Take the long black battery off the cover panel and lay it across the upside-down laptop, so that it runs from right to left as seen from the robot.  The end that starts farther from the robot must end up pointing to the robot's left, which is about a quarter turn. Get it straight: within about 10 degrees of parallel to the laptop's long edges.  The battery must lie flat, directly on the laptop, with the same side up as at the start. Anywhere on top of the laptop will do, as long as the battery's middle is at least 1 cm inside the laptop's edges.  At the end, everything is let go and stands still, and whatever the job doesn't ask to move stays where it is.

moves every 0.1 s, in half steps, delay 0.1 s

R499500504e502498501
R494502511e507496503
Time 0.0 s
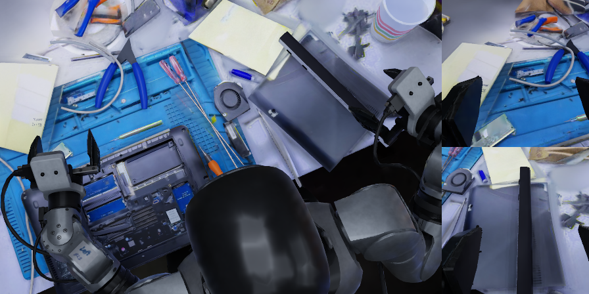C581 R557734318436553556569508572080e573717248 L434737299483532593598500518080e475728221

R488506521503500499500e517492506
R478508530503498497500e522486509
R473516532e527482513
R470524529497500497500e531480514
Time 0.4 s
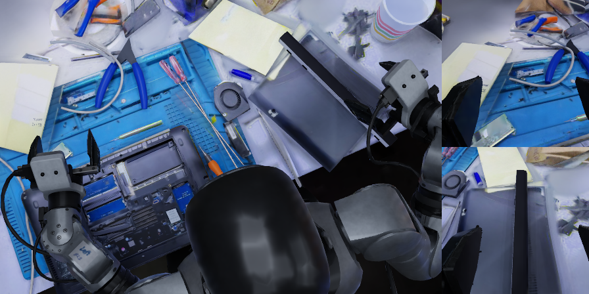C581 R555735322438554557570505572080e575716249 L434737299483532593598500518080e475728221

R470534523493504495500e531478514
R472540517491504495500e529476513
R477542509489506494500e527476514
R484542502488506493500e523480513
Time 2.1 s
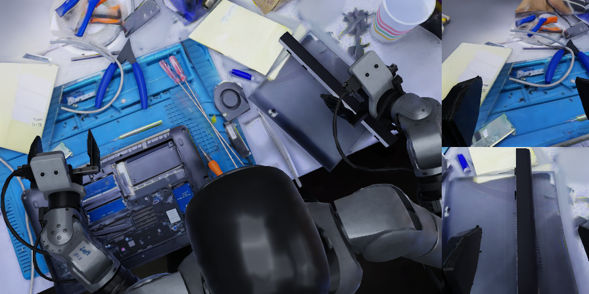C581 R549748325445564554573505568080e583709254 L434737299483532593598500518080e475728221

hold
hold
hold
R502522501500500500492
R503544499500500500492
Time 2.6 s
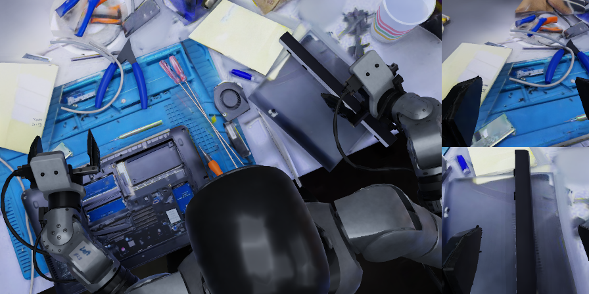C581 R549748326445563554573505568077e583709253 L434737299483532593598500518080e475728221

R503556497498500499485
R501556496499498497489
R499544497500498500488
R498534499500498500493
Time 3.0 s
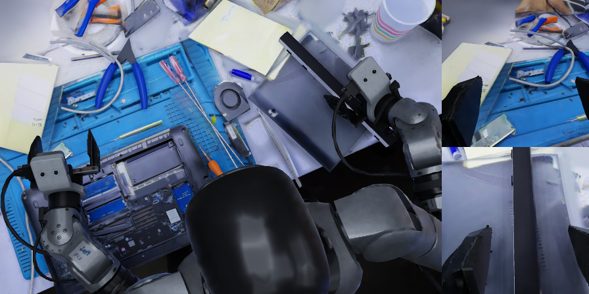C581 R550756325446564554574506567061e582710253 L434737299483532593598500518080e475728221

R496522499500498500491
R496516500500498500494
R494510500502498501493
R494508500502500501495
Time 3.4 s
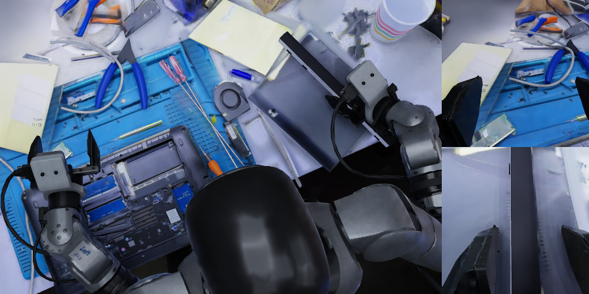C581 R551760325446564554574505568050e581712253 L434737299483532593598500518080e475728221

R494504500500500500460
R496504499500500500460
R494502498500498500467
R496502499500498500479
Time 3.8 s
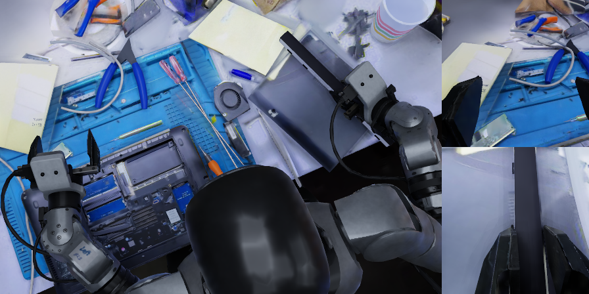C581 R550760325445564554573505568022e580712253 L434737299483532593598500518080e475728221

R496502499500498500479
R496502499500500500479
R498492499
R496480499
R496458499
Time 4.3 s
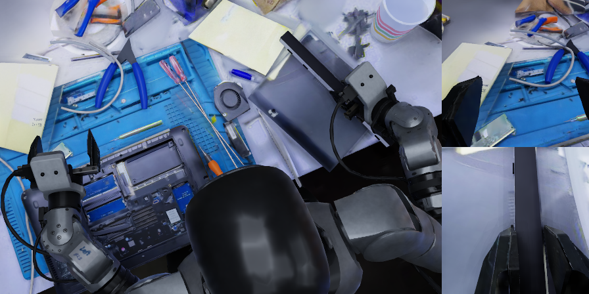C581 R550760325446564554573505568022e581711252 L434737299483532593598500518080e475728221

R497436503
R495450502
R495476502
R497494501
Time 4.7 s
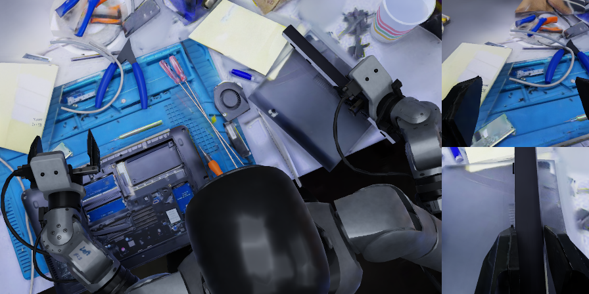C581 R550752325446564555573504568022e583709252 L434737299483532593598500518080e475728221

hold
R497496501
R497496501
R497496501
R497496501
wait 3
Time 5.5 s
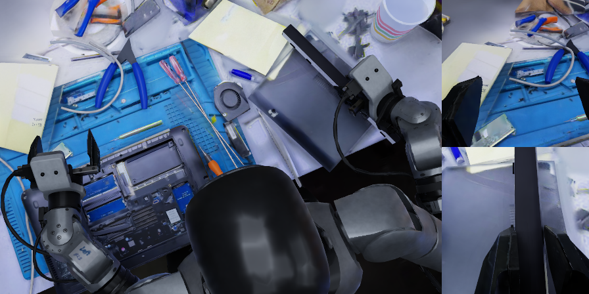C581 R550752325446564555574504568022e583709252 L434737299483532593598500518080e475728221

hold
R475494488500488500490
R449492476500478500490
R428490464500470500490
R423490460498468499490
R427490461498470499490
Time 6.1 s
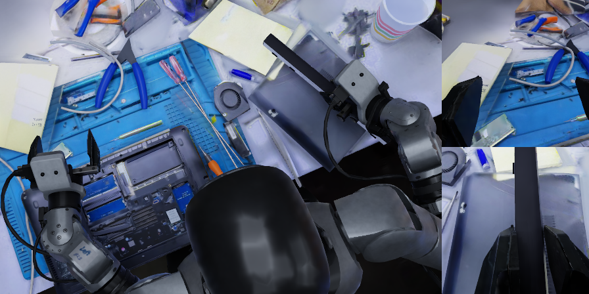C581 R540749320438564546563505578022e583709254 L434737299483532593598500518080e475728221

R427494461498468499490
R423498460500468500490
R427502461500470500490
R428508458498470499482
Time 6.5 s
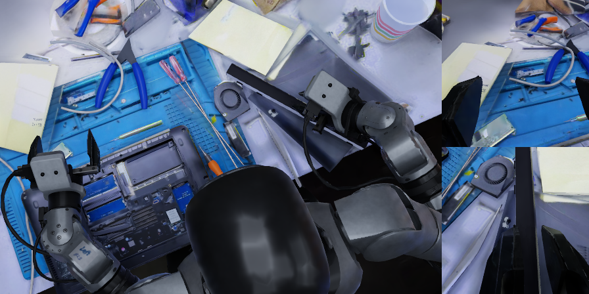C581 R528747314431563535549505587009e583709257 L434737299483532593598500518080e475728221

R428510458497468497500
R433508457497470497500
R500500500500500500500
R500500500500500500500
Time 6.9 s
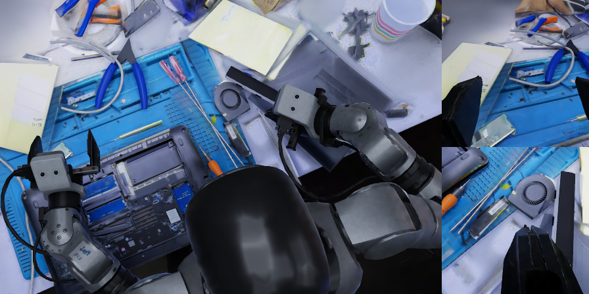C581 R516747308426563523534504594000e582711262 L434737299483532593598500518080e475728221

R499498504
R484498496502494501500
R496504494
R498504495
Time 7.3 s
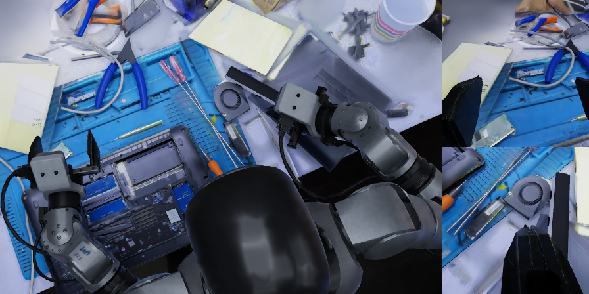C581 R516746310426562526535503594000e582711261 L434737299483532593598500518080e475728221

R500506496
R499506497
R518508505496508499540
R532510510496514499540
R541510516496518499540
R521504512497510501540
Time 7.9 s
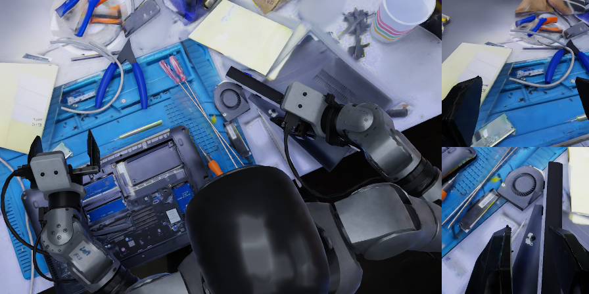C581 R521748311429564529540503592037e582710260 L434737299483532593598500518080e475728221

R517502511497510501536
R516504508497508501521
R519506507497510501507
R518506505497508501500
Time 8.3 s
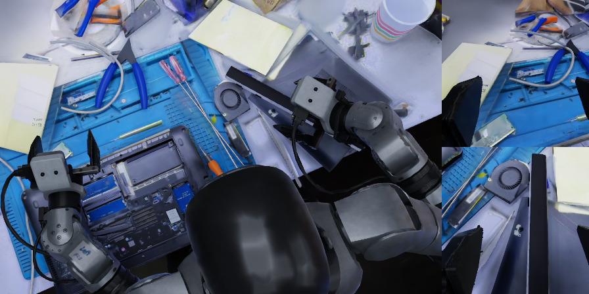C581 R525748313431564533545504589078e583710258 L434737299483532593598500518080e475728221

R513504505497506501500
R509504504497506501500
R509504504
R510504502498506499500
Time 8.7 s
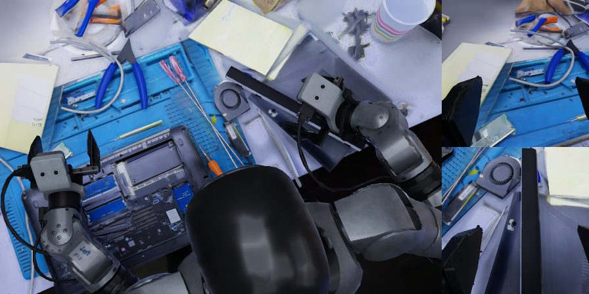C581 R528748315432564535549504587079e583710257 L434737299483532593598500518080e475728221

R510506502
R506504500
R503504499
R503504499
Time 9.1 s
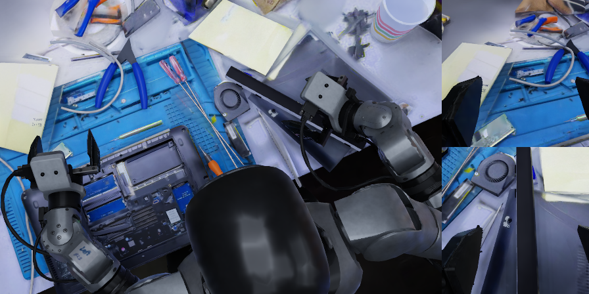C581 R529748315433565536550504586079e583709257 L434737299483532593598500518080e475728221

R501504498
R501504498
R499504497
R499504497
R499504497
R499504497
R499504497
R499504497
R499504497
hold
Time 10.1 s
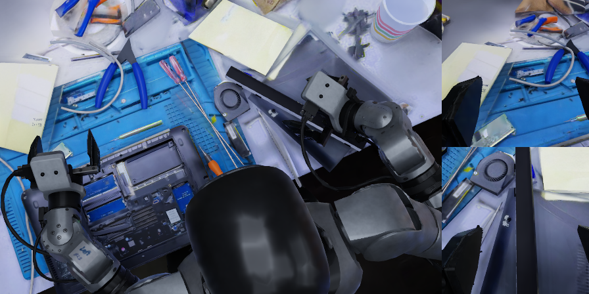C581 R529749315433565536550505586079e583709257 L434737299483532593598500518080e475728221

hold
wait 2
R500520500500500500493
R498540499500500500493
R498550499500500500486
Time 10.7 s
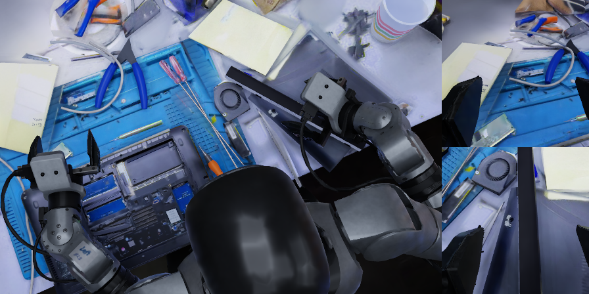C581 R528751314432564535550506586073e583710256 L434737299483532593598500518080e475728221

R500548500500498500489
R499536502502498501488
R499528502503498499493
R497516503503500499491
